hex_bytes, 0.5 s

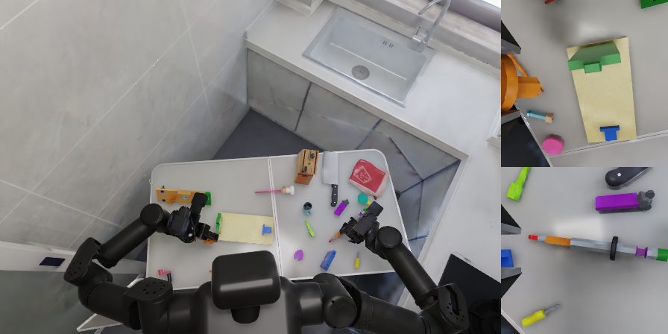R 405 1235 159, 0 100 -3, 73 -2 -68, 34. L -165 1156 142, 34 93 -13, 91 -36 -21, 56. Camera 1373, 0 93 35, 100 0 0

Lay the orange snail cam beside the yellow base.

A567CD92881990A8EAAE695B8E07967B08B19DF97F
